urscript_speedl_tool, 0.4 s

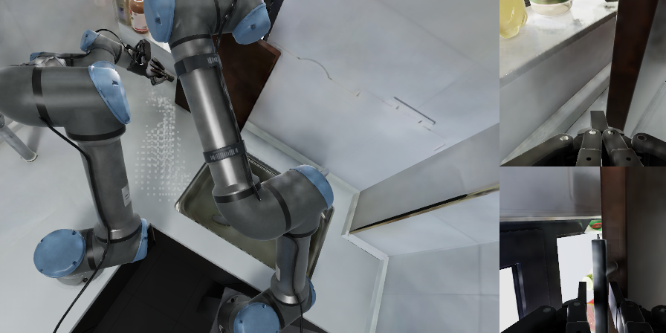R 122 493 703, 33 80 51, -42 61 -68, 22. L -78 895 794, 85 50 16, 18 0 -98, 0. Camera 1210, 26 87 42, 96 -28 0

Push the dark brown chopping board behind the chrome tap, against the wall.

speedl(in_tool([0.000, 0.007, 0.002, 0.00, -0.12, -0.18]), a=5) # right
rq_move(200) # right
speedl(in_tool([0.017, 0.019, 0.039, 0.00, 0.00, 0.00]), a=5) # left
rq_move(255) # left
